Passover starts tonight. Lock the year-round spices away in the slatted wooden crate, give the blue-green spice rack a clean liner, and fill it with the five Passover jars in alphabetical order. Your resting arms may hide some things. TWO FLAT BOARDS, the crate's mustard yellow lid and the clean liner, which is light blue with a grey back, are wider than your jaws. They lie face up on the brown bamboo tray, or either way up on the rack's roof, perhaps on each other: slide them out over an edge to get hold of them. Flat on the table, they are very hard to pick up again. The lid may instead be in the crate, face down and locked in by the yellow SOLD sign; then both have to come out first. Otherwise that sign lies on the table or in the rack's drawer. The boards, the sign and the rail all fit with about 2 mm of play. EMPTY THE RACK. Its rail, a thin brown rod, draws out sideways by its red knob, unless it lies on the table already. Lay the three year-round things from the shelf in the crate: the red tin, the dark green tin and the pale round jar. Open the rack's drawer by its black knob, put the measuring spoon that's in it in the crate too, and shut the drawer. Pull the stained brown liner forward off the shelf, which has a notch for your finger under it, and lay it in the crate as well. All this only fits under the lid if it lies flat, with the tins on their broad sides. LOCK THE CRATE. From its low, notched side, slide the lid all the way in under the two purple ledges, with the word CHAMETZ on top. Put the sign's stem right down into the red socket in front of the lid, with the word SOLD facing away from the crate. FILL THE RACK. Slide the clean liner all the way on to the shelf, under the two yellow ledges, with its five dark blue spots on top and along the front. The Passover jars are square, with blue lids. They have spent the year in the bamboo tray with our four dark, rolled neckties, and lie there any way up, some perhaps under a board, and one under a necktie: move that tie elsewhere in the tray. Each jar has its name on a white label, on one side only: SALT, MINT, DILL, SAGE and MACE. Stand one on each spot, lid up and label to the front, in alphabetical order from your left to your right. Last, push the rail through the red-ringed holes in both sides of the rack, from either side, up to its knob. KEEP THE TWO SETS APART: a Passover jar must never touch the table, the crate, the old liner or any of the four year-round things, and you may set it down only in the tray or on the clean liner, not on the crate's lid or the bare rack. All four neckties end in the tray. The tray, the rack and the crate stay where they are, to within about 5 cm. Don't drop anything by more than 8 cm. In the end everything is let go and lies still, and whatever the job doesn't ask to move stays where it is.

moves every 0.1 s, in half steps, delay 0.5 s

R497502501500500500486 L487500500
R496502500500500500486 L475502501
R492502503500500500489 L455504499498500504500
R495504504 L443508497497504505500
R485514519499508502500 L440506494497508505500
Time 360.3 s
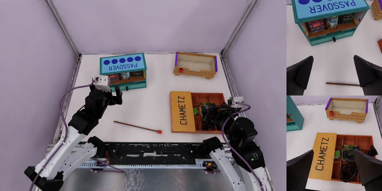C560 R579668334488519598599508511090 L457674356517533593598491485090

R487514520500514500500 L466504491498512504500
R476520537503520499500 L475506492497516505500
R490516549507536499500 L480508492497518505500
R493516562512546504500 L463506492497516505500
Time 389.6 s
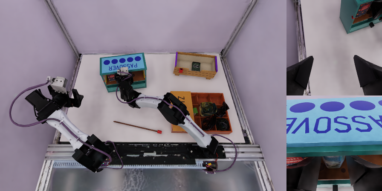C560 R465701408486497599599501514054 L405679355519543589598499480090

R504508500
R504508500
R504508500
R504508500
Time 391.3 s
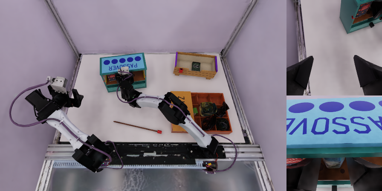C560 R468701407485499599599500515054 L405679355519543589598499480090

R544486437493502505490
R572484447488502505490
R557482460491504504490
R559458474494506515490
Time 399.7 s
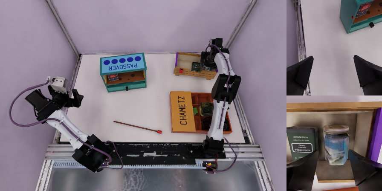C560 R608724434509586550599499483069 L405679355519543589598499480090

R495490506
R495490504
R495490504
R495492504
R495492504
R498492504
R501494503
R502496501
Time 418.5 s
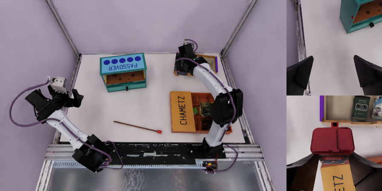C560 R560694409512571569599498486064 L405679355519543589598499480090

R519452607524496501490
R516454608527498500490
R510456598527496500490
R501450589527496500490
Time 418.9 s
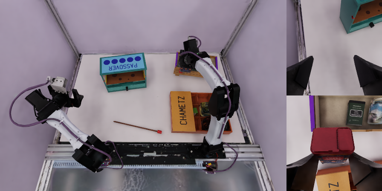C560 R567697417513575565599498483064 L405679355519543589598499480090

R493442584530494500490
R494438578531494500490
R495436571531496500490
R495436570531496500490
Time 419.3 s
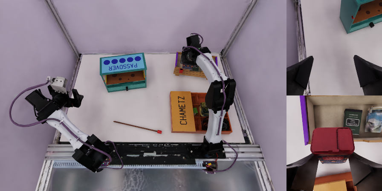C560 R571701426514577563598498482064 L405679355519543589598499480090

R495434570532496499490
R494436569532496499490
R493436566532496499490
R493436566532496499490
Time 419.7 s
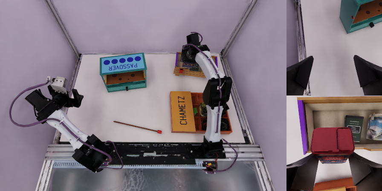C560 R572703431512577562598498483064 L405679355519543589598499480090

R494432560532496499490
R494430555532496499490
R493428553532498499490
R493426553532498499490
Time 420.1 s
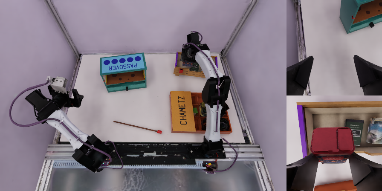C560 R572704434512577562598498483064 L405679355519543589598499480090

R491426552532498499490
R491426552532498499490
R493434548530498500490
R494448542527498500490
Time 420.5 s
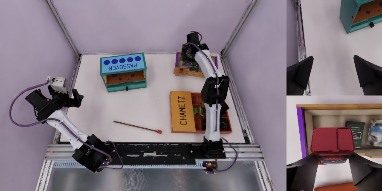C560 R572705435512577562599498483064 L405679355519543589598499480090

R493464535521500499490
R495476527516500499490
R495482518512500499490
R497488514509500500490
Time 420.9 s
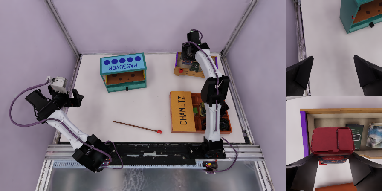C560 R572700437512574566599499484064 L405679355519543589598499480090

R498492508
R499496502
hold
R500502496
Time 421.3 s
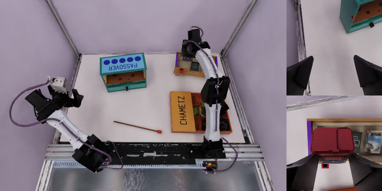C560 R572697441512570571599500484064 L405679355519543589598499480090

R500502496
R500502496
R500504496
R500502496
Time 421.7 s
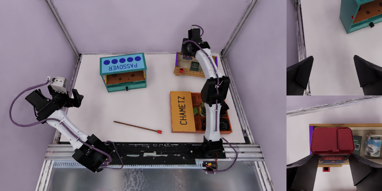C560 R572696442512567573599500484064 L405679355519543589598499480090

R500502496
R500502496
R500502496
R500502496
R500502496
R499512497496500500490
R499522497495500502490
R501540498490500502490
R501558498486500502490
R500582500480500503490
R497602501477500506490
R497592501478500504490
R498578499481500506490
R499554502487500507490
R498538504493500510490
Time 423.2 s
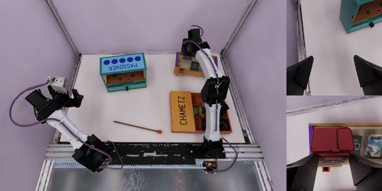C560 R572698442512569572599500484064 L405679355519543589598499480090

R500532504494500508490
R501536503494502508490
R503540504494502508490
R504540502494502508490
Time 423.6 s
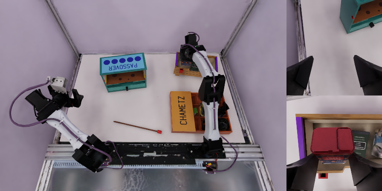C560 R572712441512576564599497485064 L405679355519543589598499480090

R502542501494502508490
R503546499494502508490
R504546500494502508490
R504542502495502506490
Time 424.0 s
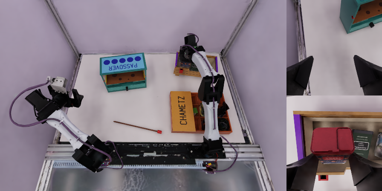C560 R571714441511577563599498485064 L405679355519543589598499480090

R504534505496502507490
R503530506497502505490
R503530506496502507490
R504530505496502507490
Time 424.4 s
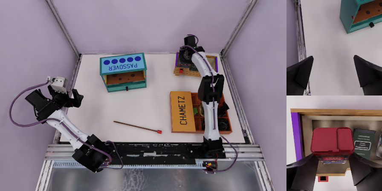C560 R571717440511579561599498485064 L405679355519543589598499480090

R504530505496502507490
R504526505497504505514
R504524505497504505509
R501518503498502504509
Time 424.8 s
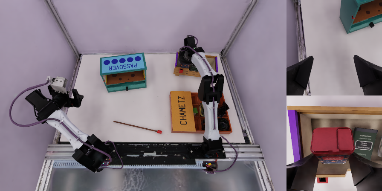C560 R571717440511579561599498486064 L405679355519543589598499480090

R498510499
R497506496
R497504496
R498506495
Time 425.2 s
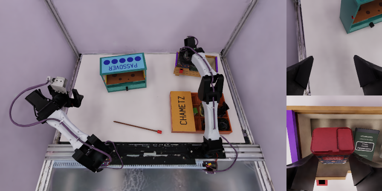C560 R572720441510579560599499484074 L405679355519543589598499480090

R500506496
R501506494
R501504494
R500504496
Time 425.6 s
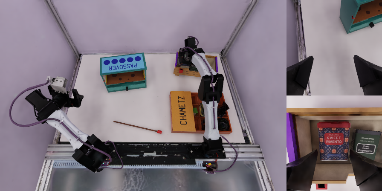C560 R571720442509579561599501484073 L405679355519543589598499480090

R500504496
R500504496
R500504496
R500504496
R500504496
R500504496
R500502496
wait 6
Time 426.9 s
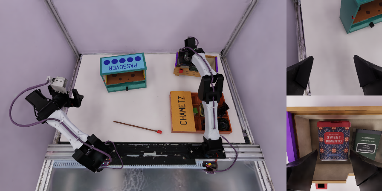C560 R572721441509579560599501484073 L405679355519543589598499480090

hold
R500488500503500499500 L512508506500498500460
R498476499505500498500 L525518513502496501460
R498458499513500497500 L543536522502492501460
R497432501520500497500 L554546530504490502486
R489400499527496496500 L553548537506484501490
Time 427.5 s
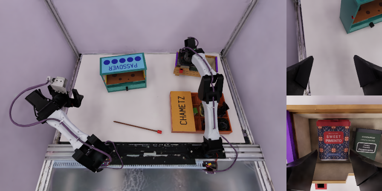C560 R572721441509580560599501484073 L405679355519543589598499480090

R480360503536492496500 L546546542508478502500
R476346499538488497500 L540542545508474502500
R455352490535478498500 L536538548510470503500
R439372479530470498500 L532536551512468502500
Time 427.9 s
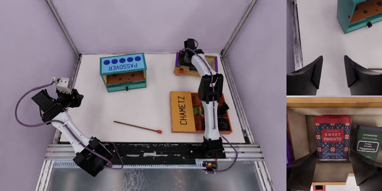C560 R572726438510582556599499484073 L413684356521543588598498478039

R430392470525466499500 L527534548514466503500
R424406465520462501461 L527532548515466501500
R422410464519460503461 L528526550517466502500
R423408462519460503472 L532528555518466500500
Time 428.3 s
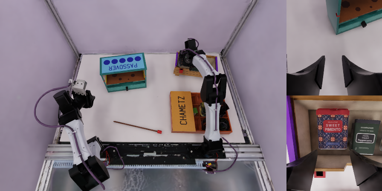C560 R570715435508578562599500487073 L425694361520543588598498479038

R422410460520460506500 L535530554518466500500
R420410459520458506500 L535528554521466499500
R418414458520458506500 L535522554523466499500
R419418456518458505500 L537514555526466498500
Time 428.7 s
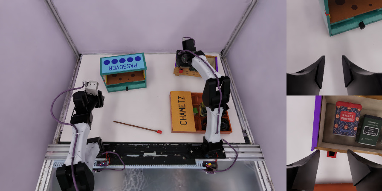C560 R561708428499577564600499503036 L435703365515543589599499484038

R417424452518456505500 L539512556527466496500
R421428452517458506500 L538508553528468494500
R420434450515458506500 L539508552529468492500
R421436448515458506500 L543506552529470492500
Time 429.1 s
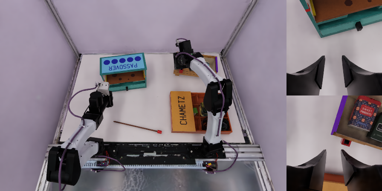C560 R551703420487576564598500520034 L445713370509545589599501490038

R423440449515458506500 L545500553530472491500
R422446446512458506500 L553494559531472489500
R425448445512458506500 L556488565531472487500
R425450445512458506500 L562492563531472487500
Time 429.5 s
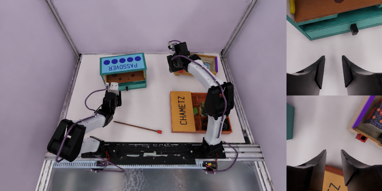C560 R540700412475575561593500537034 L454723375501543590600504497038

R421456439512456506500 L540486548526476489500
R421456439512456508500 L517476532522480489500
R427458442512460508500 L497464519519482490500
R444456460513470509500 L495464518516484490500
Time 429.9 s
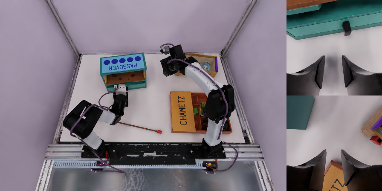C560 R530698404464575556585501553034 L463731380495540592600505503038

R454456467513474509500 L497468514514488494500
R458454472513476509500 L497470514513490493500
R457452475513476509500 L501472512512492495500
R460452477512478511500 L501480507509494496500
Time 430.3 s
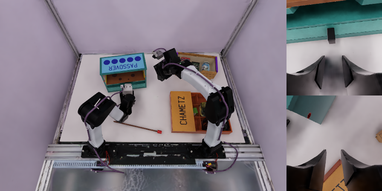C560 R519699395455575548573501568034 L468733384491535593600503508038

R462452478512480511500 L503486504505498498500
R467454481512482511500 L502492501
R471454483512484511500
R471454483512484511500
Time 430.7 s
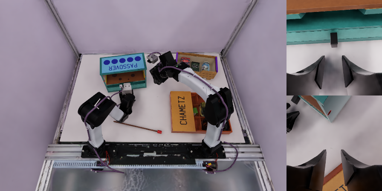C560 R515700391451576543567501574034 L468731386488532594599501512038

R470452484512484511500
R472450488512486511500
R478450491512488511500
R480450494512490511500
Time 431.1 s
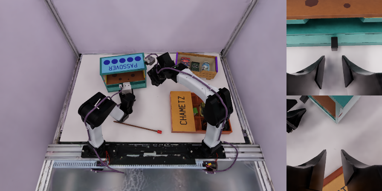C560 R511700388448576540562502578034 L468729386487529595599499514038

R484450496512492511500
R484450496512492511500 L501504498
R484450496512492511500 L501506498
R486454497512494511500 L501506498
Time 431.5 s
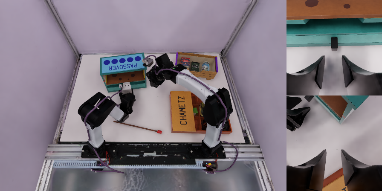C560 R509700386446576538559502580034 L468729386487529595599499514038

R488464501510496507500 L501504498
R491482504506498505500 L501504498
R495500504 L501504498
R498508504 L501504498
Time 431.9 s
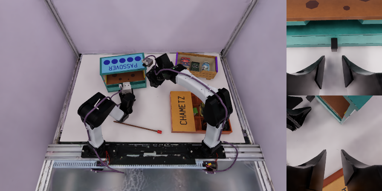C560 R509699386445575538558502581034 L468728386487529595599499514038

R500510504 L498504499
R501510503 L498504499
R501510503 L498504499
R502510501 L498504499
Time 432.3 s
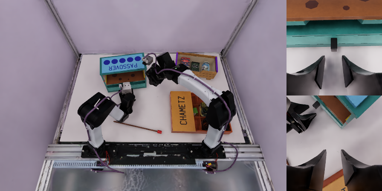C560 R507693385441570540556500583034 L468728386487529595599499514038

R502510501 L498504499
R502510501
R502510501
R502510501
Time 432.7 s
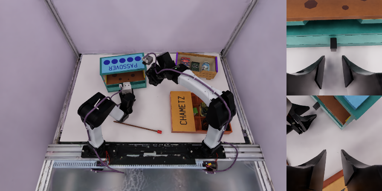C560 R507693385441570540556500583034 L468728386488529595599499513038

R500510500
R500510500
R500508500
R502506501
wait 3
L496502512
L495502522500498500500
L494502529
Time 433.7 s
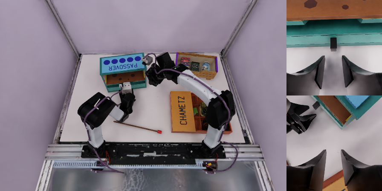C560 R507694386441570540556500583034 L468728386488529595599499513038

L495502527
L494504524
L495504522
L498504526
L495502527
L497502523
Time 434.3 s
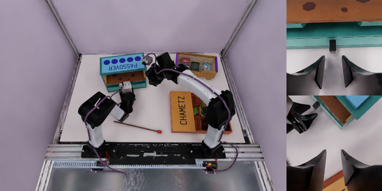C560 R507694386441570540556500583034 L468728389487529595599499514038

L497502519
L497504514
L496504512
L497504510
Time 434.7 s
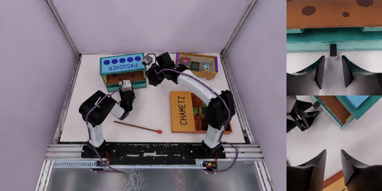C560 R507694386441570540556500583034 L468729391487529595599499514038

L497504510
L497502510
L496502507500498500462
L498500504500498500462
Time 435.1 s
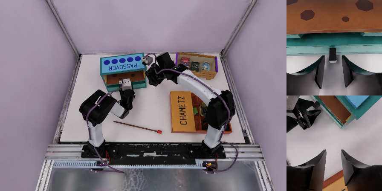C560 R507694386441570540556500583034 L468729393488529595599499513038

L499500502500498500475
L499500502500498500486
L500500500500498500486
L500500500500498500486
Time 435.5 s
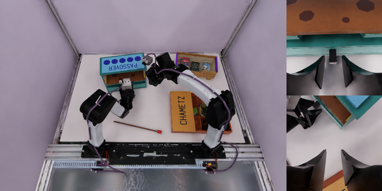C560 R507694386441570540556500583034 L467729394487529595599499514025

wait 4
L504500488
L506500476
L508502454
L506502436
L509504412
L511504404
L510504411
L507504434
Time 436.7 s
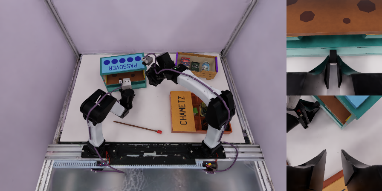C560 R507694386441570540556500583034 L467729393487529595599499514014

L506504445
L506504449
L505504446496500498490
L504504448
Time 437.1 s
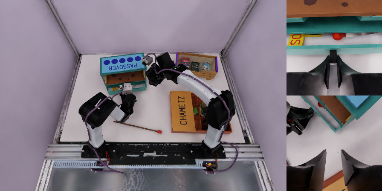C560 R507694386441570540556500583034 L469729383486529595599500514014

L504504453
L504504457
L505504460
L504504462
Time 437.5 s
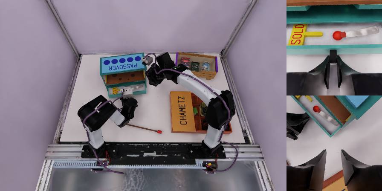C560 R507694386441570540556500583034 L470729378486528595599500515014

L504504462
L503504468
L503504472
L501504476
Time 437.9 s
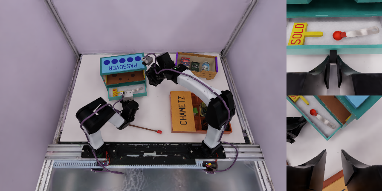C560 R507694386441570540556500583034 L470729374485529595599500515014

L502504479
L502504479498502499524
L502504479498502499524
L501504480498502499522
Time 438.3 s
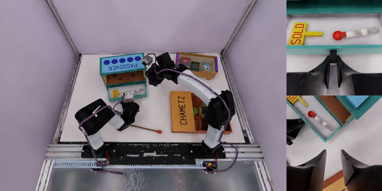C560 R507694386441570540556500583034 L470729372485529595599500516014

L493498492
L491494500
L494494503
L494496503
L494498503
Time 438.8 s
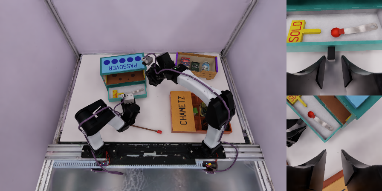C560 R507694386441570540556500583034 L472730369487531594599500513037

L495498502
L496498503
hold
hold
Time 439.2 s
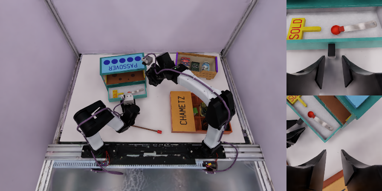C560 R507694386441570540556500583034 L472730369487531594599499513037

hold
R494506499501496498500 L498484499
R487510500502490496500 L497472496
R478518500505482491500 L495448493499502502500
R468526501506476489500 L495434488
